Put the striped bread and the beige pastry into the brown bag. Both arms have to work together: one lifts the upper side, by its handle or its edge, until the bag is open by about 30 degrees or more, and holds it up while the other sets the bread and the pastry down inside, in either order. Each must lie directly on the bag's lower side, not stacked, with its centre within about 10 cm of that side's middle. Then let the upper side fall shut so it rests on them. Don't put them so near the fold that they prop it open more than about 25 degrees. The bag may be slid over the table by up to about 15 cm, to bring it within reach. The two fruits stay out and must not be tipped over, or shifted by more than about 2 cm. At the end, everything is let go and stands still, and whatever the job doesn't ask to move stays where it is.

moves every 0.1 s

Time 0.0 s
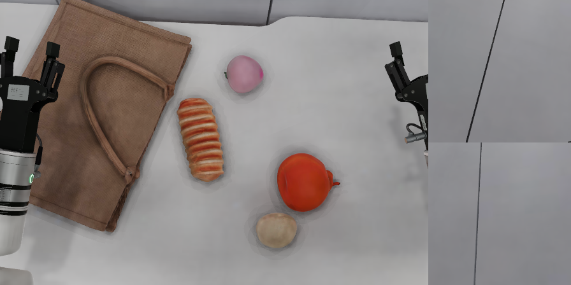C573 R564665335476467591597496524060e571649232 L435670337518469593593475474059e426649237

R492505497492499499500 L499507501496500502500
R484510493484499498500 L499514501491500504500
R482510488480501497500e486522414 L493513502490500505500
R482506486478502497500e497510425 L491513503490500506500
R482504485477502497500e513500440 L494515502490500506494
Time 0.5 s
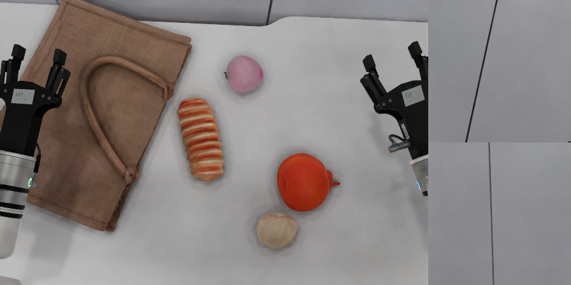C573 R556671333471489595596500529060e569656208 L436676337520484597595477477059e411641241

R484505486479502496500e533490459 L495514502490499505494
R490505488482501495500 L496514502490499505494
R489510490481500496500 L496514503490500505500
R489508492482499494500 L496513503490500505500
R487506493483498494500 L497513502490500505500
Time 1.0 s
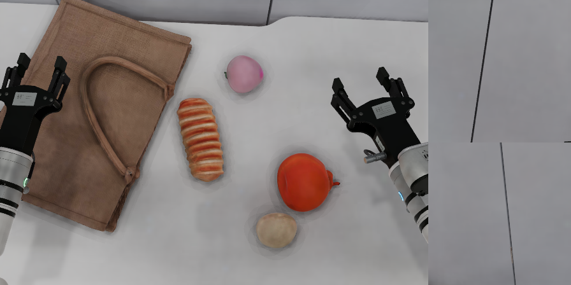C573 R546678326472531591596507527060e596643207 L434685338520506598597482482052e403632244

R487505494483498494500 L497514502490500505500
R485505494483497496500 L497514502490500505500
R482505495483497496500 L497514502490500505494
R482506495483498496500e503460555 L497514502490500505494
R476507493485498496500 L498513502491500505494
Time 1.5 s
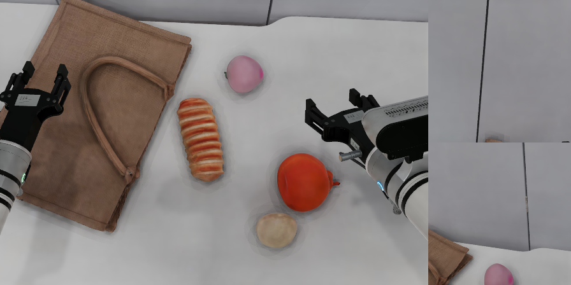C573 R537684321473561574596510527060e604624232 L433693338518526595598488484047e399624247

R473509492486498497500 L498511502492500505500
R476508492489498498500 L499508501494500503500
R476509493493498498500 L499507501494500502500
R472514490493499499500 L499509501494500503500
R467517487492499500500 L499509502494500503500
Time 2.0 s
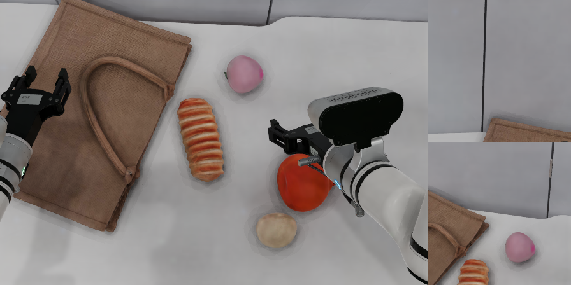C573 R524691315474575561596512527060e595620246 L432698339516538591599492486044e398620250

R478510492495499500500 L500506501496500502500
R479510491496499500500 L500505500496500502500
R475514489496500499500 L500508500494500503500
R467517486496499500500e472519508 L500509501493500503500
R477511491e481514504 L500505501496500502500
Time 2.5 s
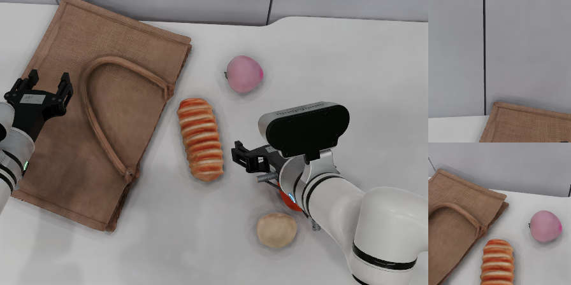C573 R513697310474579556596513527060e586625251 L432702339514547587599495487044e399616253

R478511490498500500500 L500506500496500502494
R474514489497500499500 L500509500494500503494
R468516486497499500500 L500508501494500503500
R478511491 L501505501496500501500
R483509492498500500500 L500505500497501501500
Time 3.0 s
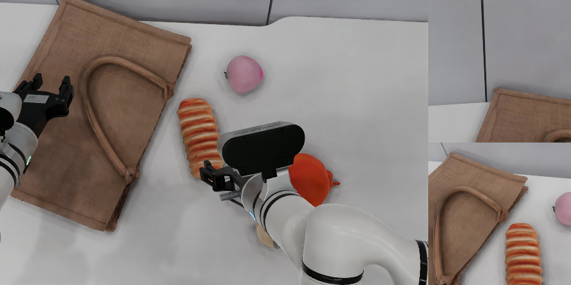C573 R501703304474581552596513526060e575631252 L432706339513555583599497487039e401614256

R484509493 L499505500497500502500
R484508493 L499504501497500502500
R487507494499499500500 L501503501497500501500
R490505495 L499503501
R491504496 L499502501499500501500
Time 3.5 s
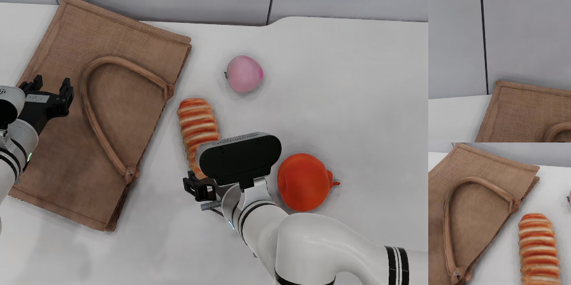C573 R496707301474582551596514526060e569633252 L432708339511559580599499487039e402612257

R492504497499500500500 L500502500498500501500
R493503498 L501502500
R493503498 L501502500499500500500
R493503497 L500502500498500501500
R496502498
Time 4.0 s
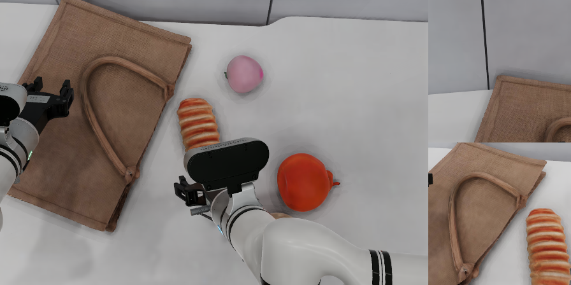C573 R492708300474583550596514526060e566634252 L431709339510561578599500487039e404611259

R498501499
hold
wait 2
R504513504500500497500 L510511505498503500500
R509527508501500494500 L520521510497505501500
R511531508501500493500 L526524510496506501500
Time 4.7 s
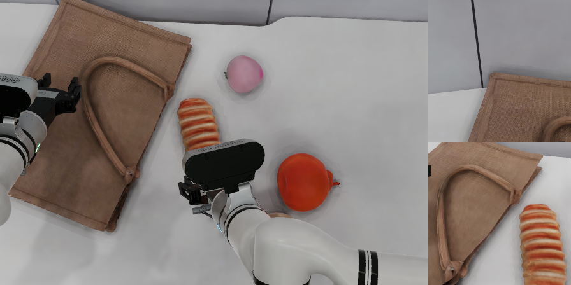C573 R494715302479583551596508526060e563635251 L435714342512564576599501483039e407614260

R506520504500500496500 L521516505497504500500
R500515506 L513512508
R497516508500500499500 L508513512
R498515508e489497504 L508514510
R498509504e494495505 L507511503
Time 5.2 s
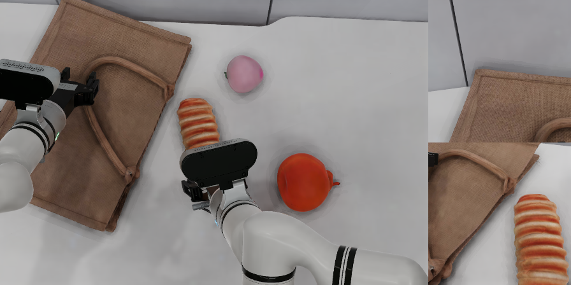C573 R495724305482584551597505525060e558636251 L440720348514565575598501481039e414621260

R498506505 L505508503
R498507505 L503507506
R498507504 L503507505
R498507504 L504508503
R498506503 L503507504
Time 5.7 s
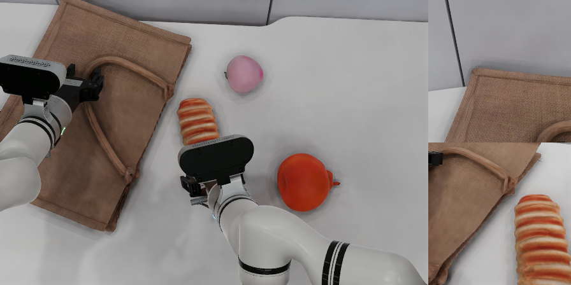C573 R494727307482584551597505525060e556636251 L440723351514565575598500481039e418626259

R498506503e494495504 L503507503
R498506503e494495505 L503507503
R499503504 L502505501
L502504499
L501502499
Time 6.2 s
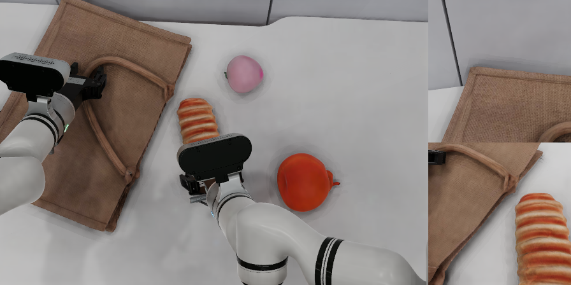C573 R494729309482584551597505526060e554635252 L441725352514565575598501481039e421630257

hold
hold
R499500500500499500460 L500501499499500499461
R500500500500500500460 L500500499499500500461
R500500500500500500460 L499500500500501501475
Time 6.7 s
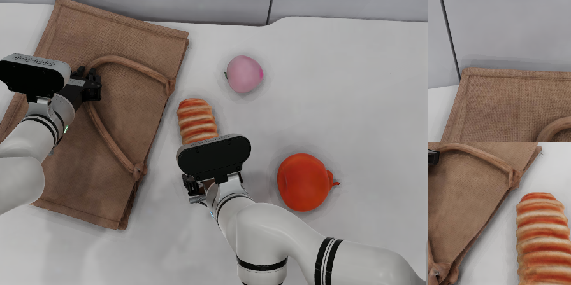C573 R493729308482584551596505526048e554635252 L441725352515566574598500480012e420630257

R500500500500500500460 L501499502500499498489
R500500500500500500460 L499501500500501501489
L500501499500501500489
hold
hold
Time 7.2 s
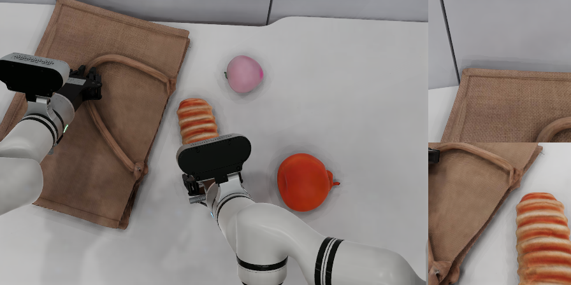C573 R493729308482584551596505526048e554635252 L441725352515565574598500480012e420630257

hold
hold
hold
hold
hold
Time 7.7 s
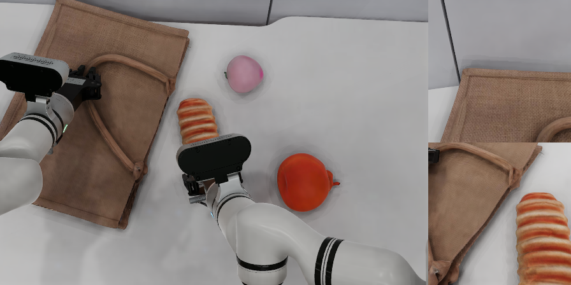C573 R493729308482584551596505526048e554635252 L441725352515565574598500480012e420629257

R500488500 L502487499
R500488500 L500485498
R500481503 L494473502500497499490e489465517
R501474502501498500490 L490461494
R499467503502496500490 L489450488
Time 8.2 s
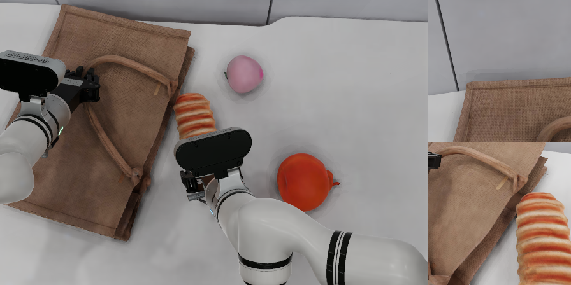C573 R493722308481584551596506527048e557632255 L443717348516567573598500479012e415617263

R497478502502493500490 L486454488
R494489503502489500490 L487460489
R494495501502489501490 L490467488
R494496502502489501490 L490467488
R494499501502488501490 L490466487
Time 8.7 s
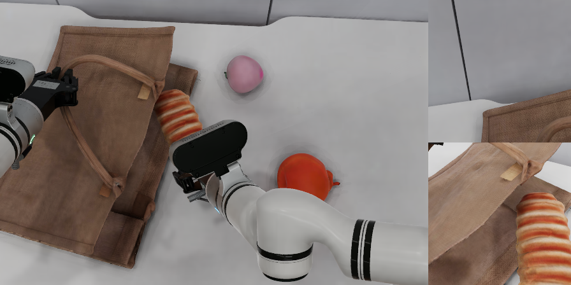C573 R489715308470582549588505547048e562627258 L438697338516566573598500480012e406595263

R495499502502489501490 L491468487
R496499502502489501490 L491468487
R496499502502488500490 L491467486e496466493
R495499502502489500490 L491468487e498467492
R493498503503487501490e505495502 L497479495
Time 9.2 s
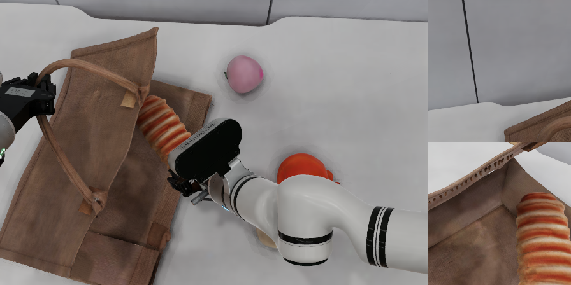C573 R486715307460580544577504563048e565624259 L435684330515566573598500480012e403581260

R492499502503484501490e504493503 L499491501
R492503502502484502490 L499498501
R490505504503484502490
R492508506503490501490
R494509507502496501490
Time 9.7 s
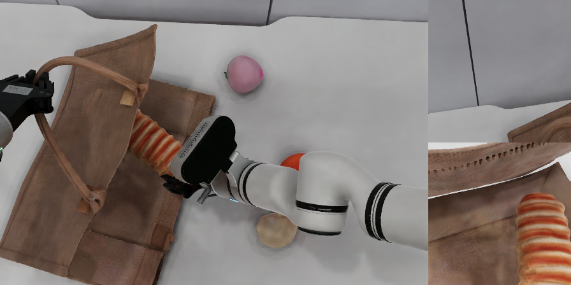C573 R481719308447578534557503582048e561618262 L434682330515566574598500480012e402579259

R494511501e490508497 Le506497503
R496506501e497509496 Le506497503
R498506500 L503498501
R499508500
R498508499 L499502499
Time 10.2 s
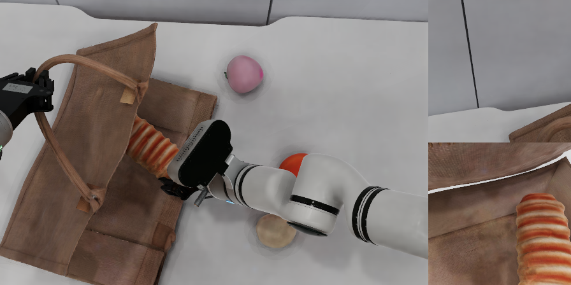C573 R480723308446577534556503583048e557621261 L435681330515565574598500480012e403579260

R497506500501499500490
R498507500e501513493
R499508499e503516491
R501507498
R501504498 Le505498502
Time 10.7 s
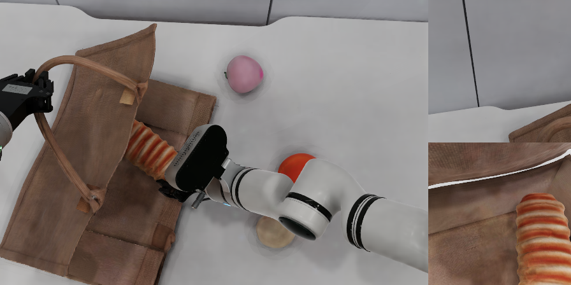C573 R479726308446577534555502583048e557626259 L434682330515566574598500480012e404578260

Le505498502
hold
hold
hold
hold
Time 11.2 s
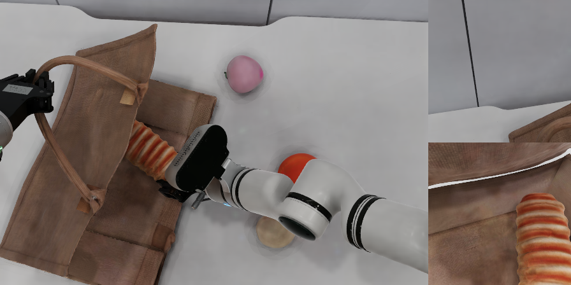C573 R479726308446577534555502583048e557626259 L434682330515566574598500480012e405578260

R500500500499500500514
R500500500499500500512
R501500500500501500510
hold
hold
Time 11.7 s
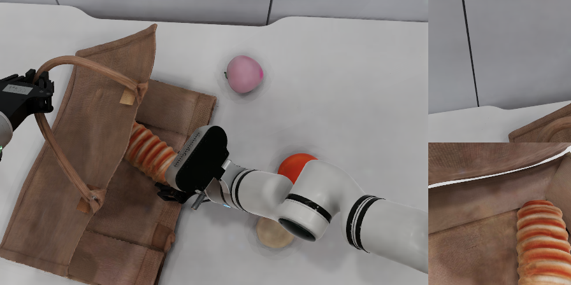C573 R479726307446577534556503583058e558626259 L434682330515566574598500480012e405578261

R500499502
hold
R510486494
R519472487
R528471484e554502487
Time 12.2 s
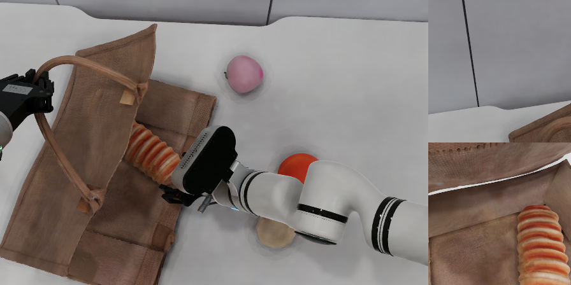C573 R482718305446577534555502583058e567625257 L434682330515566574598500480012e405578261

R532480483501501500500
R526489484
R525494483501501501500
R528496481502502502500
R532500478501503502500
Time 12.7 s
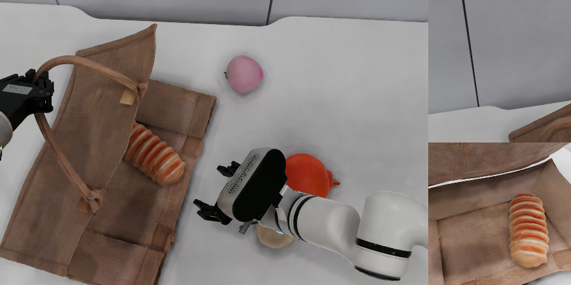C573 R497713296445575537557501582058e587628247 L434682330515566574598500480012e405578261

R531500479501503502500
R531500479501503502500
R529500479501502502500
R530500479501502502500
R531501479502503502500
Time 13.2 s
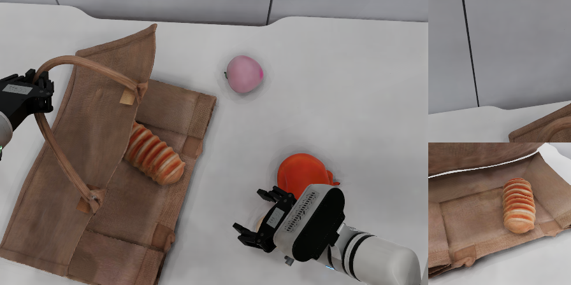C573 R510713288444572540559501581058e600630234 L434682330515566574598500480012e405578261

R530502479502503502500
R529503478501502502500
R530503479501502502500
R529503480501502501500
R518502486
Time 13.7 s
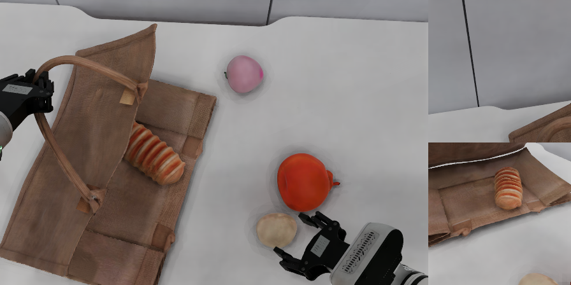C573 R526714278444569545562500578058e610626216 L434682330515566574598500480012e405578261

R513502488500501501500
R512501488501501502500
R514503488
R512503491
R509502493500501500500
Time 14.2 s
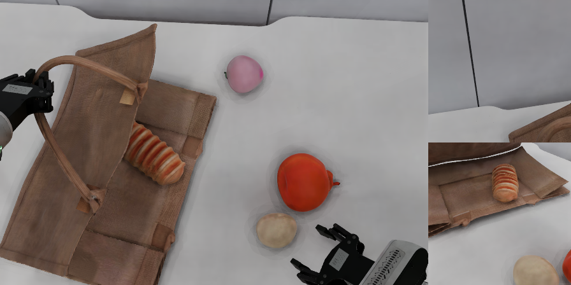C573 R532714274443568547563500578058e612624210 L434682330515566574598500480012e405578261

R508502493
R506501494
R506501495501500501500
R506502494
R506502494
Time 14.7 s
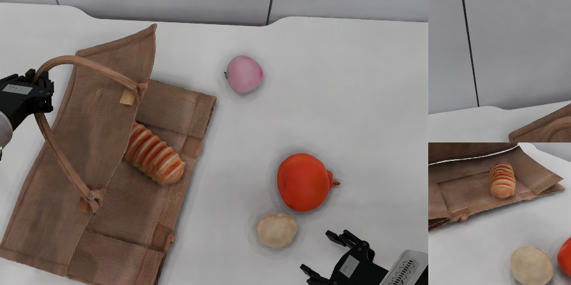C573 R535715272443567548564499577058e613623207 L434682330515566574598500480012e405578261

R503501496
R501501497
R500501497
R499501498
R499501498
R499501498
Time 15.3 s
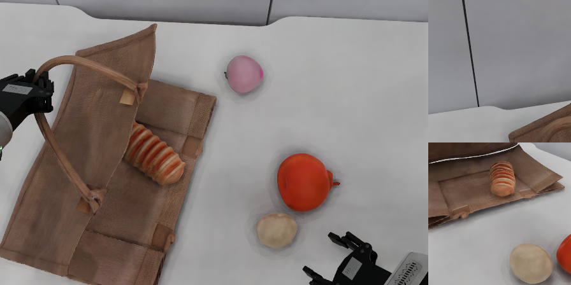C573 R536715271443567548564499577058e613623207 L434682330515566574598500480012e405578261

hold
hold
hold
R490508508500501500500
R481516515
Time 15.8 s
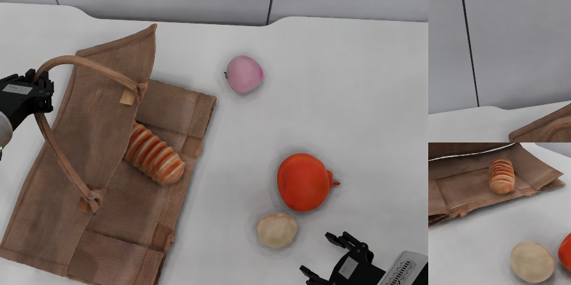C573 R534718272444567548564500576058e612625207 L434682330515566574598500480012e405578261

R477515517500501501500
R481513515
R486511512
R489510510
R492506506
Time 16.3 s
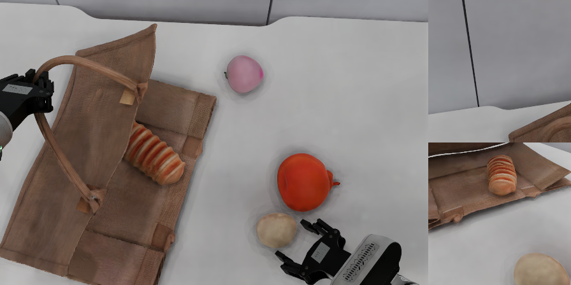C573 R527724278444567548565500576058e605634212 L434682330515566574598500480012e405578261

R493504505
R494505505
R495505505
R495505504
R494504505
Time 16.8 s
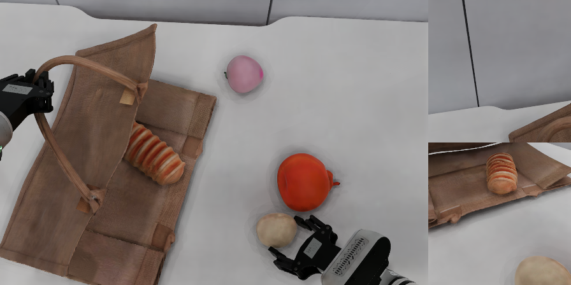C573 R525727280444567548565500576058e603636214 L434682330515566574598500480012e405578261

R494504504
R495503504
R497502502
R498500501
hold
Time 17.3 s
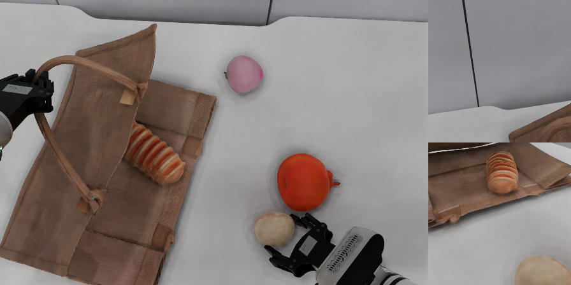C573 R523728281444567548565500576058e601637215 L434682330515566574598500480012e405578261

hold
hold
R499499501501500500460
R499499501501500500460
R500500500500500500460
R500500500500500500460
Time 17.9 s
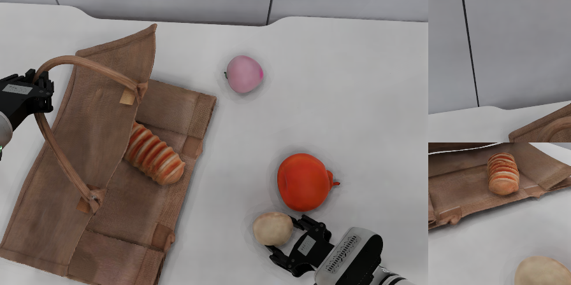C573 R523728281443567548565500576049e601637215 L434682330515566574598500480012e405578261

R500500500500500500460
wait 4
R491485502
R481471503500498500490
R470472504500496501490
R468482506500496500490
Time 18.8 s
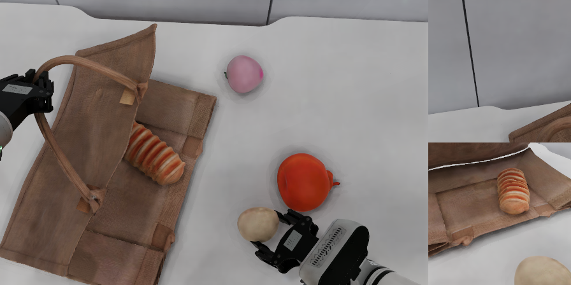C573 R515719282442567546563500578049e601637218 L434682330515566574598500480012e405578261

R468487506501496500490
R465491505501496501490
R463497505500496500490
R461499506500495500490
R474499505500497500490
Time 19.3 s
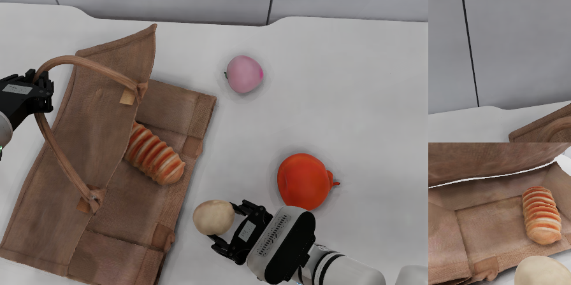C573 R498717284439567543557500582048e592641226 L434682330515566574598500480012e405578261

R474500503500497500490
R468501504500497500490
R461499505500496501490
R474499504500497501490
R475500504500497500490
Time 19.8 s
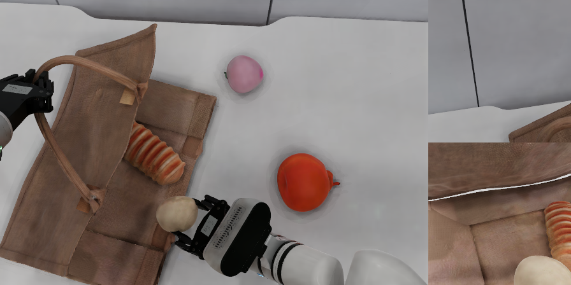C573 R484717286437567540553500585048e582644233 L434682330515566574598500480012e405578261

R469502504500496500490
R463501504500496500490
R474501503
R479504502500498500490
R482509502
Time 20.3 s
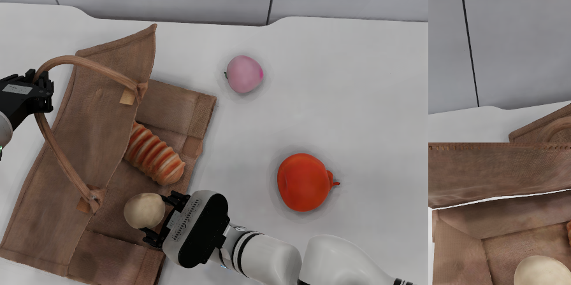C573 R472718288436567537550500587048e572644239 L434682330515566574598500480012e405578261

R483509501
R487506500500498500490
R490505501e491497507
R493506501
R494506500
